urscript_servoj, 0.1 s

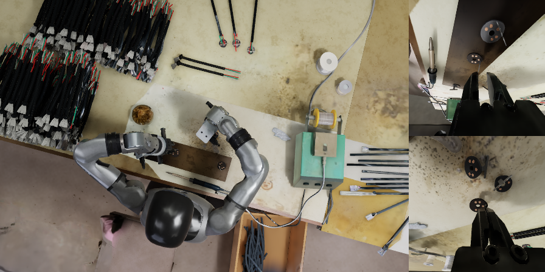R joints -109 -38 94 18 9 -10 75, 323 -49 44, 13 -8 -99, 41 91 -2, 1. L joints -112 84 -90 -40 66 -59 -2, 185 78 46, 14 -40 -91, 89 44 -6, 13. Camera 112 -58 1452, 10 3 -99, 28 -96 0
servoj([-1.8960, -0.6644, 1.6461, 0.3135, 0.1497, -0.1818, 1.3064]) # right
rq_move(252) # right
servoj([-1.9615, 1.4680, -1.5716, -0.6974, 1.1502, -1.0252, -0.0390]) # left
rq_move(215) # left

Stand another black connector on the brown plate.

servoj([-1.9450, -0.7848, 1.6217, 0.0301, 0.1493, -0.1644, 1.3003]) # right
rq_move(255) # right
servoj([-1.9914, 1.5375, -1.5864, -0.6138, 0.9762, -1.0642, -0.0684]) # left
rq_move(213) # left
